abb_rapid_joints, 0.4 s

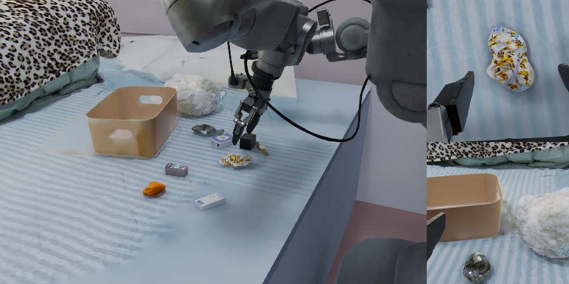R joints -100 76 34 127 13 -10 -4, 427 -209 229, 96 15 -25, 15 -99 -1, 100. L joints 1 -61 72 -117 -124 -2 -80, 338 20 78, 30 -2 -95, -8 -100 0, 71. Camera -35 964 499, 40 -83 -39, -90 -43 0
T_ROB_R: MoveAbsJ [-100.3,75.9,34.4,126.7,13.3,-10.1,-4.1], vmax, fine, tool0;
T_ROB_R: g_MoveTo 100.4;
T_ROB_L: MoveAbsJ [1.1,-60.7,72.1,-117.0,-123.9,-2.3,-79.6], vmax, fine, tool0;
T_ROB_L: g_MoveTo 71.3;

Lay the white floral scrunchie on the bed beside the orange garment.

T_ROB_L: MoveAbsJ [2.8,-62.2,75.2,-109.7,-121.6,-1.9,-73.1], vmax, fine, tool0;
T_ROB_L: g_MoveTo 72.8;
